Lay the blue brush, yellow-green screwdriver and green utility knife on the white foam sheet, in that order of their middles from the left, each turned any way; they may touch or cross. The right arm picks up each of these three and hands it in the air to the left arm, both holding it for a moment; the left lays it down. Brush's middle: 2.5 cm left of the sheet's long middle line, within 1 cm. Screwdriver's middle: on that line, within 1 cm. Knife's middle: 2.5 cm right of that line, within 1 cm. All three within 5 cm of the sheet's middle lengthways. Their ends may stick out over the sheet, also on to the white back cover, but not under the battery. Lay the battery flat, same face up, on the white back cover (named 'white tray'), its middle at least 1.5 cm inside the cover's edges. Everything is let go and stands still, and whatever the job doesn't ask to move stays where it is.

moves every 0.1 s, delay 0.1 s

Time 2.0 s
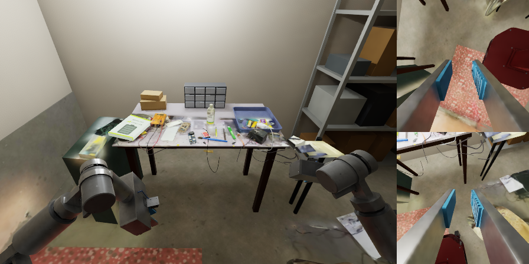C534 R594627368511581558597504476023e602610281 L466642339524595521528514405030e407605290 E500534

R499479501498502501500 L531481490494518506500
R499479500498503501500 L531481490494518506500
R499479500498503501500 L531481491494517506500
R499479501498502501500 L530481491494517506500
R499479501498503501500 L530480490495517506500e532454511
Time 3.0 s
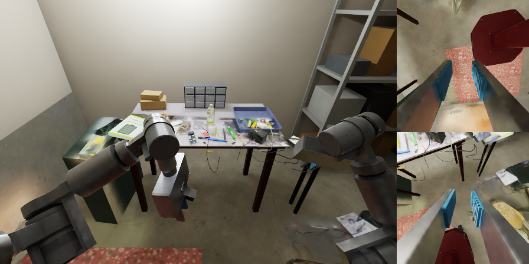C534 R594612368514585551594505467023e598597293 L489627333514599499483501402030e431578302 E500534

L500503498
L500502499
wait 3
R500499499e502500500
R501498496501501502500e508500499
R502497492501503504500e516499498
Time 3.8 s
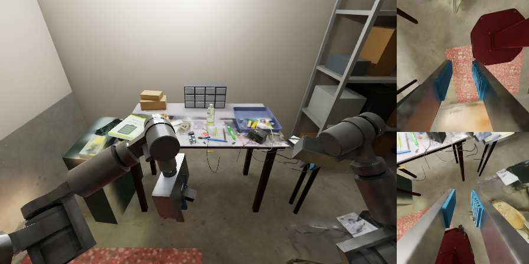C534 R594612368513585552594506467023e599597292 L489627333513599499483501402030e431578302 E500534

R502497487500504506500e523497497
R503497482500504507500e529496495
R504500475499505506500e533496492
R505505468496505505500e535494490
R506509461494505504500e536493488
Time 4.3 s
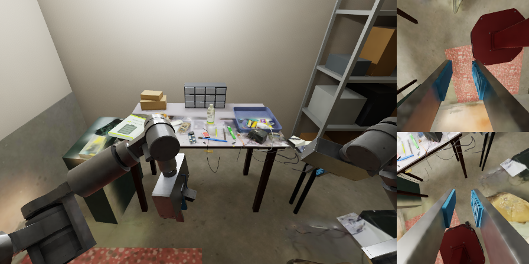C534 R595611358507586550590517459023e613596289 L489627333513599499483501402030e431578302 E500534

R508513455492505503500e537492486
R511518450490505501500e536491484
R514520447489506499500e533491483
R516520447488506497500e529491483
R517518449489506496500e525491484
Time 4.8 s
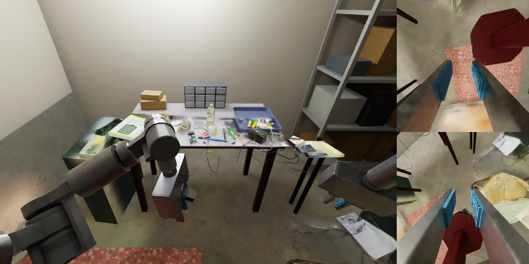C534 R600619333509594534584512447023e630592282 L489627333513599499483501402030e431578302 E500534

R516515456490505496500e520493486
R513511466492504497500e515495489
R508506479496502498500e509497493
R504502492e504499496
R502501498
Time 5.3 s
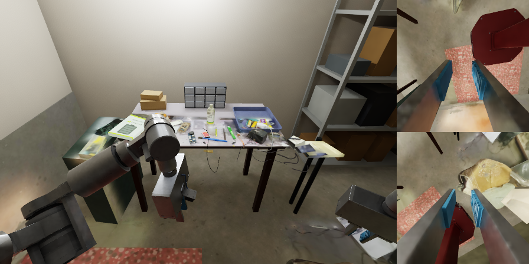C534 R606625316515597521580500440023e639589277 L489628333513599499483501402030e430578302 E500534

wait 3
B505500503
B509500506
B514499507
B517499508
B517499509
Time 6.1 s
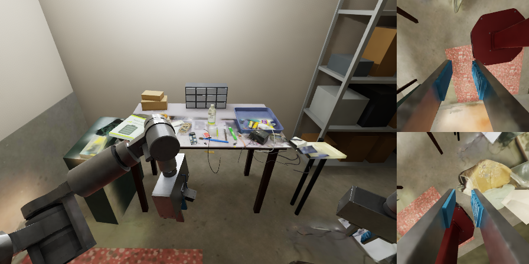C534 R607626316516597521580500440023e640590277 L490628333513599499483501402030e432579303 E500534

B518499509
B517498509
B517498508
B517498508
B517498509
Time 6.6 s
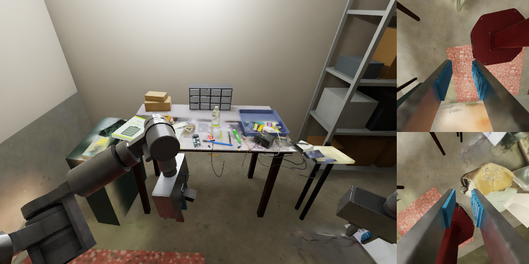C533 R609629315515597521580500441023e642592276 L492631331513599499484501401030e434581300 E500534

B518498509
B518498509
B518498509
B517498509
B517498509
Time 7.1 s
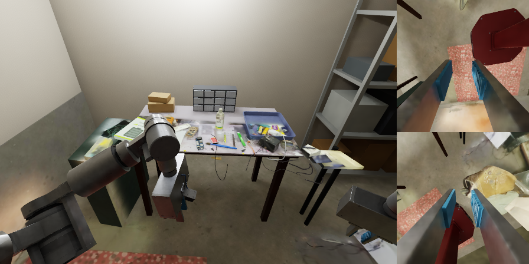C534 R605628318516597521580500440023e638592279 L488630336513599499483501402030e429581305 E500534

B517499508
B517499509
B518499509
B517499509
B518499509
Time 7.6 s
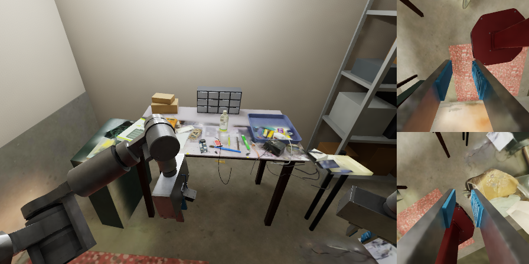C534 R607628319515597521581500441023e641592280 L490630334513599499484501401030e432581303 E500534

B517498508
B517499508
B517499508
B518499509
B518499509
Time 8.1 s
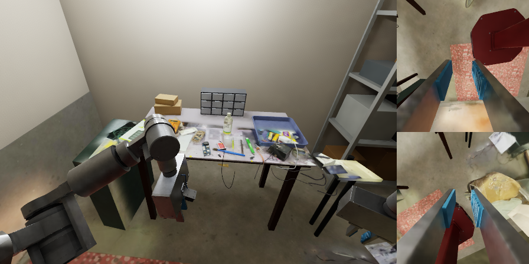C533 R607624318515597521581500441023e640588279 L489627335513599499484501401030e431577303 E500534

B518499509
B518499509
B517500509
B517500509
B517500509
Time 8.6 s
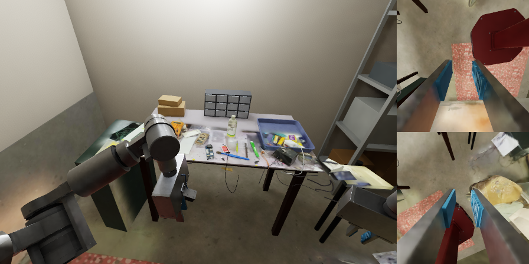C534 R608630318515597521580500441023e642594279 L491632334513599499484501401030e433582303 E500534

B518500508
B518500508
B518500509
B518500509
B517500509
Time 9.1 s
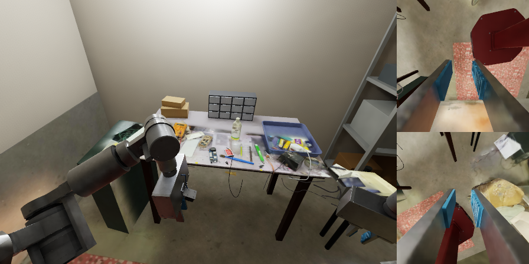C534 R605627319515597521581500441023e639590280 L488629335513599499484501401030e430579304 E500534

B517500509
B517500509
B518500508
B518500508
B518500509
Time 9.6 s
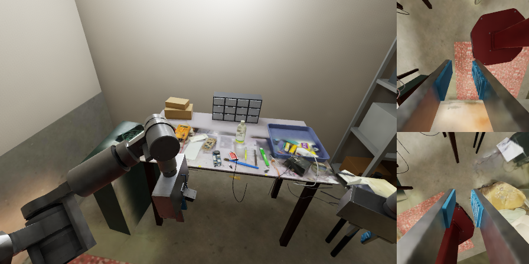C534 R606630322516597521580500440023e639594283 L489633338513599499483501401030e431583307 E500534

B518500509
B517500509
B517500509
B517500509
B518500509
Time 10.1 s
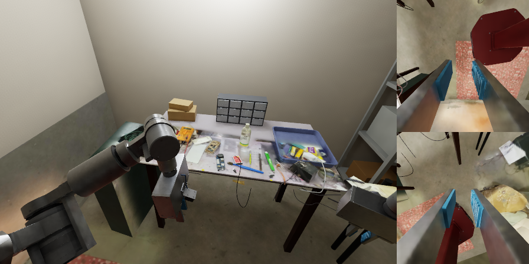C534 R606627317516597521580500440023e639590278 L489629335513599499482501402030e431579304 E500534

B518500508
B518499508
B518498509
B517498509
B517498509
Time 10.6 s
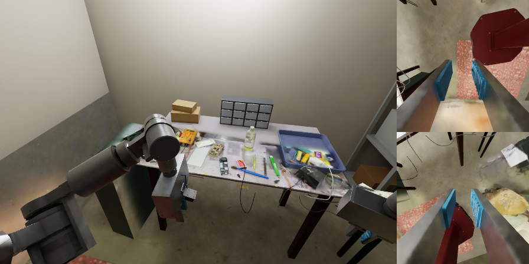C534 R608624317515597521580500440023e641587278 L491626333513599499483501401030e433576302 E500534

B517498509
B517498509
B518498509
B518498508
B518498508
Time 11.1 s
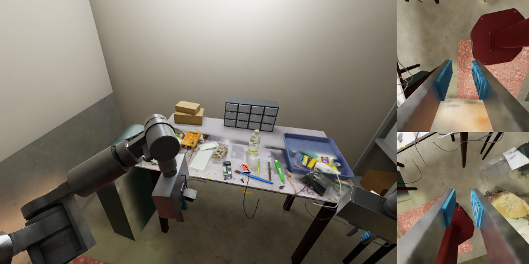C534 R606627317516597521580500440023e639590278 L489629334513599499483501401030e430579303 E500534

B518498509
B517499509
B517499509
B517499509
B517498508
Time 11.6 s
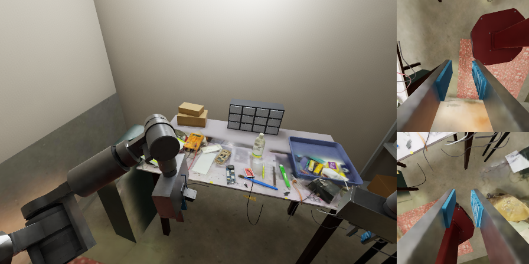C533 R602630318516597521580500440023e636593279 L485632335513599499483501401030e427582304 E500534

B518498508
B518498508
B518498509
B518498509
B517498509
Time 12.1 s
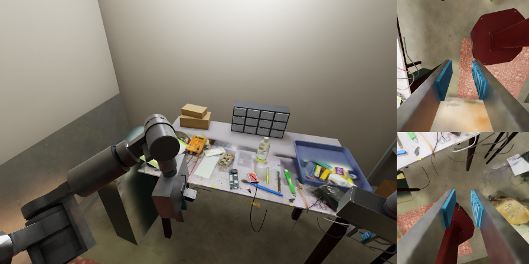C534 R605628318515597521581500441023e638592279 L488630335513599499484501401030e430581303 E500534

B517498509
B517498509
B517498509
B518498509
B517497508
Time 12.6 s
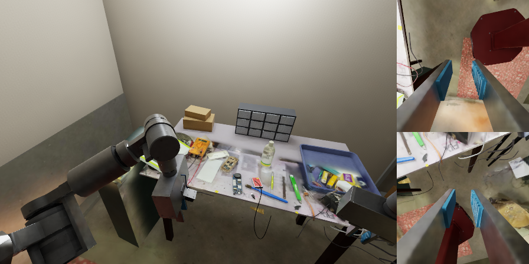C534 R610628319516597521580500440023e643592280 L493631336513599499483501401030e435581305 E500534

B517496508
B517495509
B517495509
B517495509
B517495509
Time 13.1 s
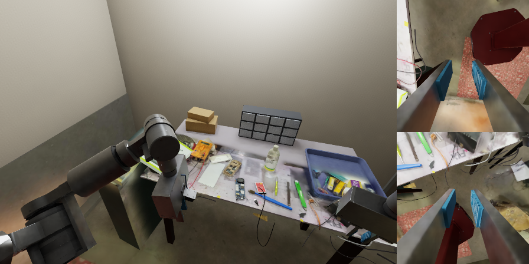C534 R605629315516597521580500440023e638593276 L488631333513599499482501402030e430582303 E500534

B516494508
B516494508
B516494509
B516494509
B516494509
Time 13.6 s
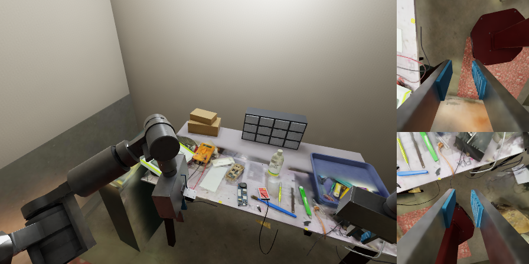C533 R606627317516597521580500440023e639591278 L489629334513599499483501401030e431580304 E500534

B516494509
B516493509
B516493509
B516493509
B516493508
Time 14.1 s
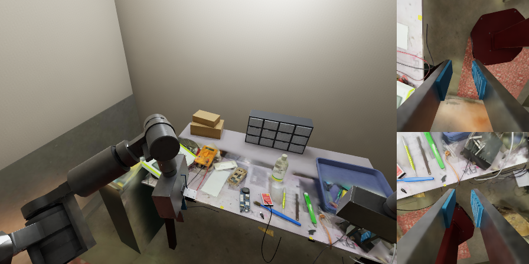C535 R606629315516597521580500440023e639593276 L489632332513599499483501401030e431582301 E500534

B516493508
B516493509
B516493509
B516493509
B516493509
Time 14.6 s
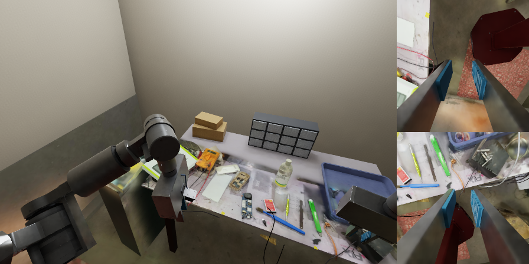C534 R602629318515597521581500441023e636593279 L485631334513599499484501401030e427581303 E500534

B516493509
B516494509
B516492508
B515491508
B515490509
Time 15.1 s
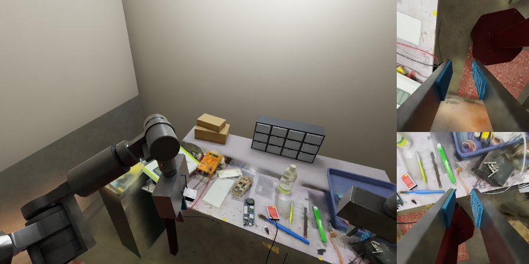C534 R604631317515597521581500441023e638594278 L487633333513599499484501401030e429583302 E500534

B514489509
B514488509
B513488509
B513488509
B514488509
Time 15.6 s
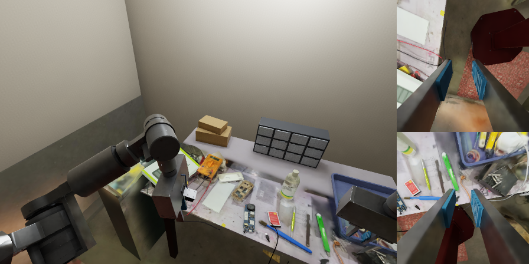C533 R605626316516597521580500439023e637590277 L488629334513599499482501402030e429579304 E500534

B514488508
B514488508
B514488509
B513488509
B513488509
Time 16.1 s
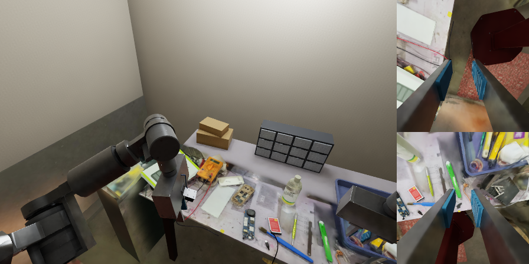C534 R606628316516597521580500440023e639592277 L489630333513599499483501401030e430581302 E500534

B513488509
B514488509
B514488509
B514488508
B514488508
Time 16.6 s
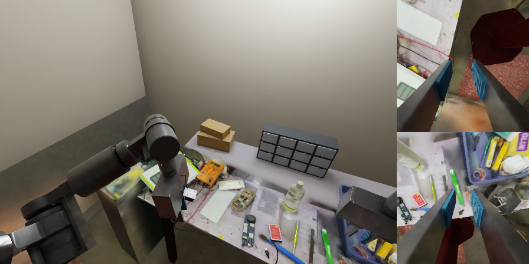C534 R607629318515597521581500441023e640593279 L489632334513599499484501401030e431582303 E500534

B514488509
B513488509
B513488509
B513488509
B514489508
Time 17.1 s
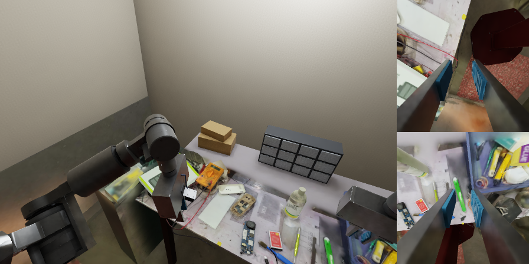C534 R605629319516597521580500440023e638593280 L488631337513599499483501402030e430582306 E500534

B512487508
B511486508
B509485508
B509484508
B508484508
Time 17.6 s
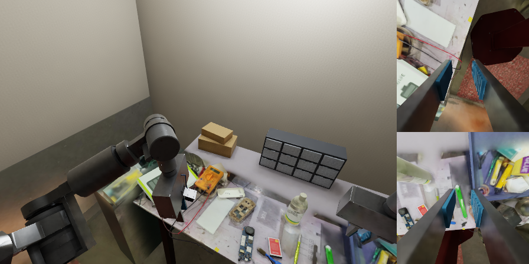C534 R605631318515597521581500442023e639594280 L488633332513599499485501401030e430583300 E500534

B508484508
B508484508
B509484508
B509484508
B509484507
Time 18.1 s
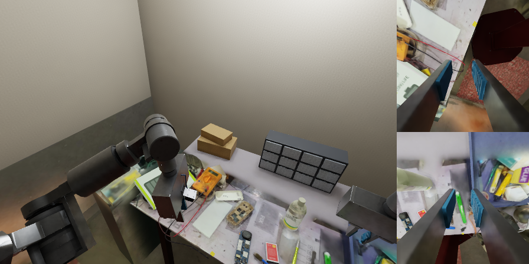C534 R607627317516597521580500440023e640591278 L490630334513599499483501401030e432580304 E500534

B508484507
B508484508
B508484508
B508484508
B509484508
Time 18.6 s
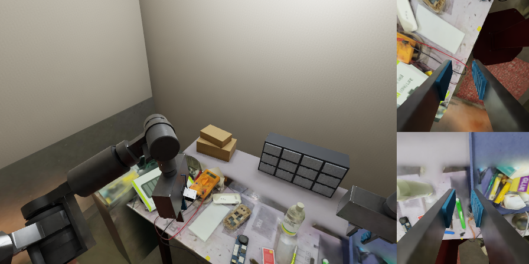C534 R607627319515597521581500442023e641591281 L490630334513599499485501401030e432580302 E500534

B509484507
B509484508
B508484508
B508484508
B508484508
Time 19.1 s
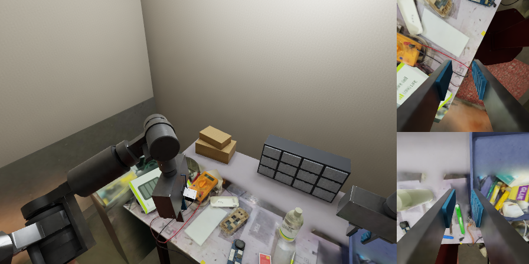C533 R605628312516597521579500439023e638592273 L488631331513599499482501402030e430581301 E500534

B508484507
B508484507
B508484508
B508484508
B509484508
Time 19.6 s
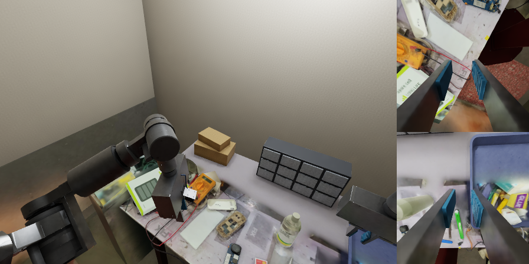C534 R608626317516597521580500440023e641590278 L491628334513599499483501401030e433579303 E500534

B509484508
B506489505
B504493503
hold
hold
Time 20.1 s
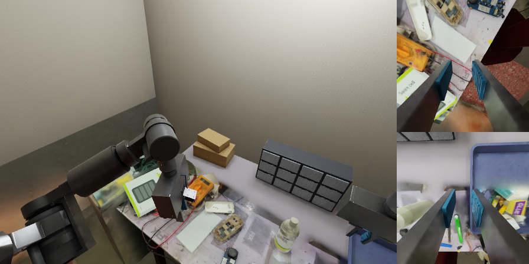C534 R605624314515597521581500441023e638588276 L488626330513599499484501401030e430576299 E500534

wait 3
R487508499498501502500e493504504
R454526495494501506500e475514513
R420543485489500509500e456525520
R403548473487500510500e444530519
R410541466488500509500e445527512
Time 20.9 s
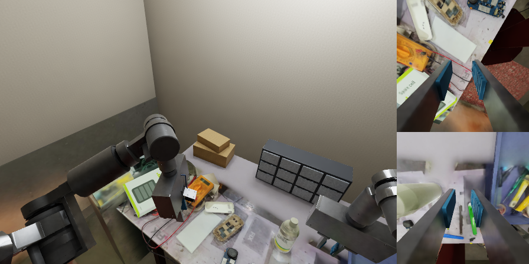C534 R582636309507599510579501439023e627594281 L488626330513599499484501401030e430576299 E500534

R439525473491499505500e462518505
R476510488496499502500e483507502
R495502498
hold
hold
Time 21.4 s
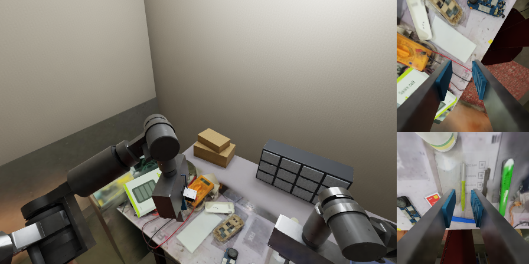C534 R561646300500600500580500440023e613601283 L488626330513599499484501401030e430576299 E500534

hold
R501506500
R501512500
R500514500
R500514500501501500500
R501514500
R500510500
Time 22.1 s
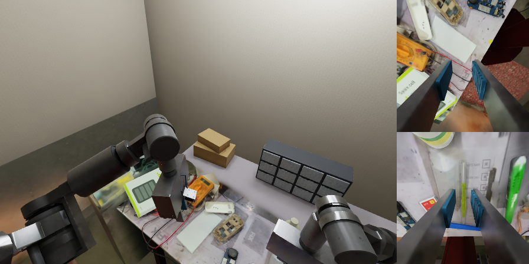C534 R561652301500600501579500439023e614603281 L488626330513599499484501401030e430576299 E500534

R500510500e498507494
R500512500e499508493
R500509500
R500504500
R500502500500500500477
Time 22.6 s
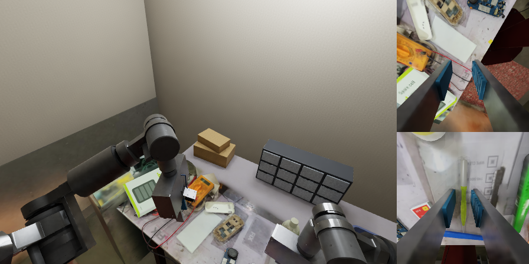C534 R561656301500600501579501439023e615606278 L488626330513599499484501401030e430576299 E500534

R500501500500500500477
R500500500500500500495
R500500500500500500495
R500500500500500500495
R500491500
R500482500
R485477503499506502494
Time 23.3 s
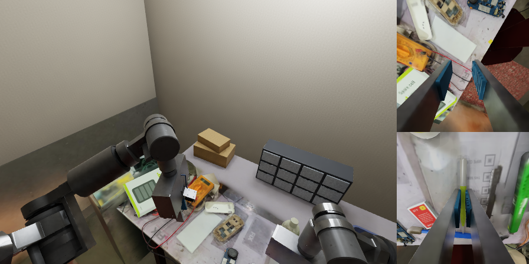C534 R562655300501600500579500439006e613605279 L488626330513599499484501401030e430576299 E500534

R469476504498511504494
R463475505498512505494
R464474505498512505494
R464474504498512505494
R464475504498513505494e463495509
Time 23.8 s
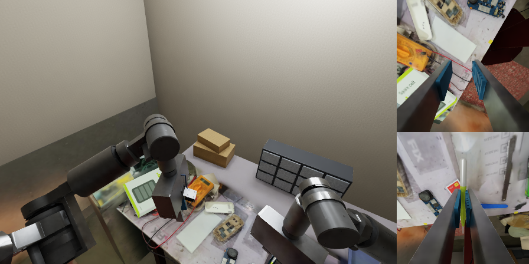C534 R546642302493600498564503424007e601602286 L488626330513599499484501401030e430576299 E500534

R479485503499507503494e476500503
R494496500
hold
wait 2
R493502504499504500494e496499501
R479507512497515501494e488496504
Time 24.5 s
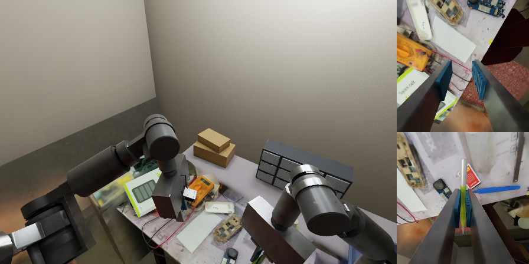C534 R538637304489599497556504417007e591600288 L488626330513599499484501401030e430576299 E500534

R464512521496526501494e479492505
R460515527497531500494e473490506
R465514526499528499494e475490504
R478510518500518499494e483493503
R492504507500507500494e494498501
